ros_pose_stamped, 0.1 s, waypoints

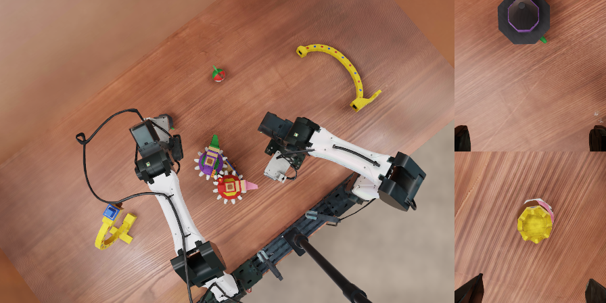R 224 -117 123, -11 19 -98, 92 39 -2, 62. L 465 134 151, 28 -16 -95, -50 -87 -1, 64. Camera 253 65 1273, 7 -6 -100, -61 -79 0
right_pose: {position: {x: 0.2241, y: -0.1174, z: 0.1229}, orientation: {x: -0.551, y: -0.828, z: -0.050, w: 0.097}}
right_gripper: {position: 0.0620}
left_pose: {position: {x: 0.4654, y: 0.1343, z: 0.1506}, orientation: {x: 0.952, y: -0.256, z: 0.160, w: 0.040}}
left_gripper: {position: 0.0635}

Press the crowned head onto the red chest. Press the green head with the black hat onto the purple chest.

right_pose: {position: {x: 0.2215, y: -0.1077, z: 0.1063}, orientation: {x: -0.477, y: -0.869, z: -0.060, w: 0.114}}
right_gripper: {position: 0.0628}
left_pose: {position: {x: 0.5238, y: 0.1130, z: 0.1271}, orientation: {x: 0.953, y: -0.245, z: 0.175, w: 0.043}}
left_gripper: {position: 0.0629}
